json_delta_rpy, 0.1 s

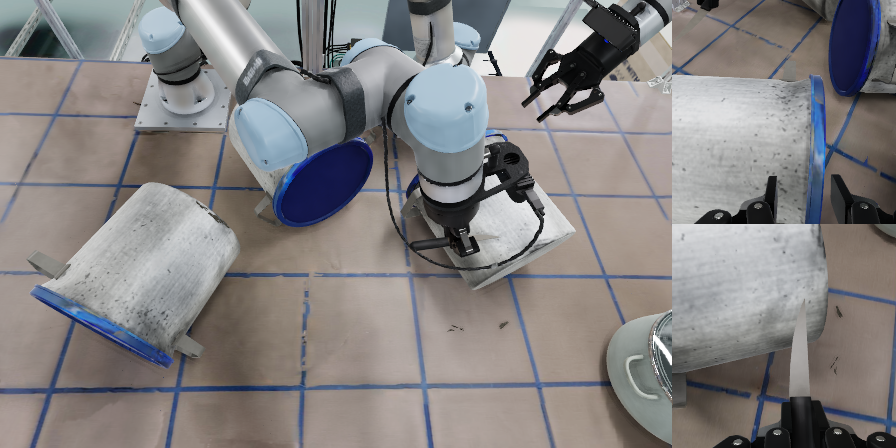R 591 237 267, -2 35 -94, 98 20 5, 17. L 324 438 302, 30 -61 -73, -87 -49 5, 41. Camera 867 4 795, -49 6 -87, 2 100 6

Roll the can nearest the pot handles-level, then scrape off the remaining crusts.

{"right": {"position": {"x": 5.1, "y": -14.4, "z": -28.5}, "rotation": {"roll": 0.1, "pitch": 0.7, "yaw": 4.0}, "grip": 0.00}, "left": {"grip": 0.45}}
